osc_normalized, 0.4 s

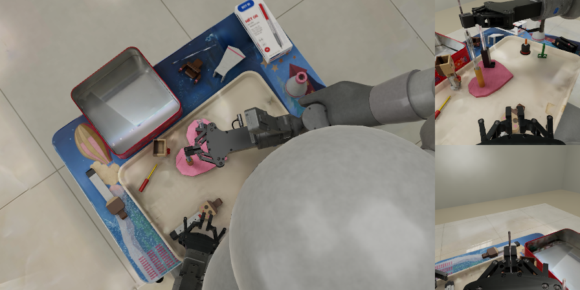R 270 25 161, 38 92 1, 92 -38 -1, 1. L 141 79 73, 59 -73 -34, -78 -63 0, 9. Camera 107 74 1241, 13 -9 -99, -59 -81 0

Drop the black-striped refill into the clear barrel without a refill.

[-0.002, 0.000, 0.006, 0.004, 0.000, 0.003, 0.74, 0.000, 0.000, 0.000, 0.000, 0.000, 0.000, 0.77]
